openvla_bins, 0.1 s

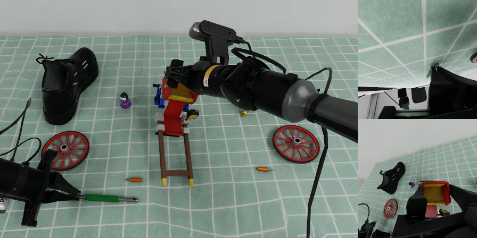R 13 -92 625, -42 -17 89, 89 14 44, 72. L -223 159 588, 61 42 67, 7 -88 48, 7. Camera 577, 1 -63 -77

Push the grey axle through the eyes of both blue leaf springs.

128 128 128 128 128 128 81 126 117 132 127 120 135 0
